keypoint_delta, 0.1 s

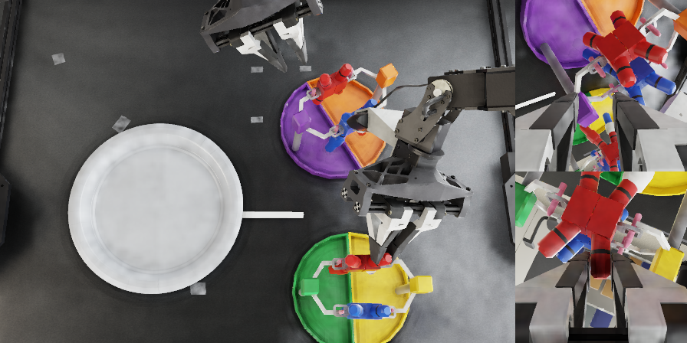R 157 663 89, -22 65 -73, 92 39 6, 14. L 47 643 344, 48 81 -33, 87 -49 8, 24. Camera 802, 0 96 28, 100 0 0

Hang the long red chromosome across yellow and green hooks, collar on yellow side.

R503501499513506501488495499 L488485471505504525507508539
